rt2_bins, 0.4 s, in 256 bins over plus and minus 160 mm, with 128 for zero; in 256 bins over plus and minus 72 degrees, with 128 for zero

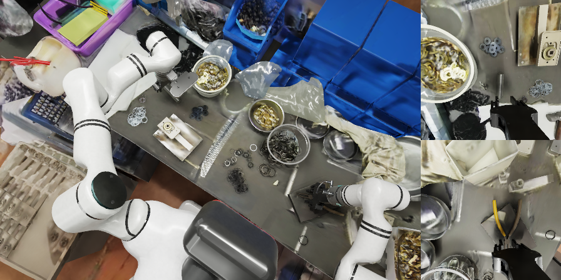R 330 -217 34, -6 16 -98, -94 -35 0, 32. L 385 444 64, 6 23 -97, -97 23 -1, 41. Camera 102 46 933, 22 15 -96, 55 -83 0

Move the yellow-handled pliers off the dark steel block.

0 128 128 126 128 128 128 255 130 127 125 129 128 128 89
